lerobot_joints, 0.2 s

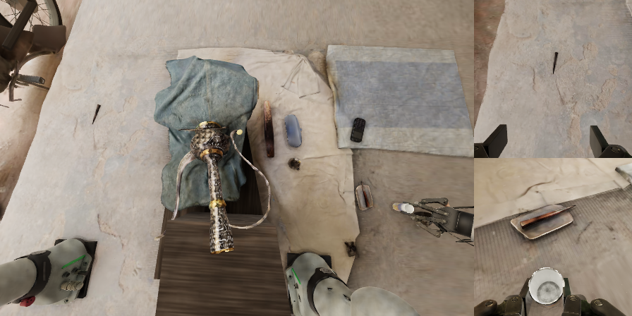R joints -81 29 13 -120 23 117 -155, 257 -839 48, 25 60 -76, 94 -35 4, 34. L joints 4 -63 5 -162 1 126 7, 353 525 390, 47 0 -88, 1 -100 1, 88. Camera 298 -197 685, 20 3 -98, 5 -100 -2
{"right_j1.pos": -81.0, "right_j2.pos": 28.9, "right_j3.pos": 12.8, "right_j4.pos": -120.4, "right_j5.pos": 23.1, "right_j6.pos": 116.9, "right_j7.pos": -154.7, "right_grip.pos": 39, "left_j1.pos": 4.4, "left_j2.pos": -63.4, "left_j3.pos": 4.9, "left_j4.pos": -161.8, "left_j5.pos": 1.0, "left_j6.pos": 125.9, "left_j7.pos": 6.7, "left_grip.pos": 100}

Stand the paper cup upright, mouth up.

{"right_j1.pos": -80.8, "right_j2.pos": 32.2, "right_j3.pos": 13.0, "right_j4.pos": -117.9, "right_j5.pos": 21.6, "right_j6.pos": 114.8, "right_j7.pos": -153.2, "right_grip.pos": 0, "left_j1.pos": 4.4, "left_j2.pos": -63.4, "left_j3.pos": 4.9, "left_j4.pos": -161.8, "left_j5.pos": 1.0, "left_j6.pos": 125.9, "left_j7.pos": 6.7, "left_grip.pos": 100}
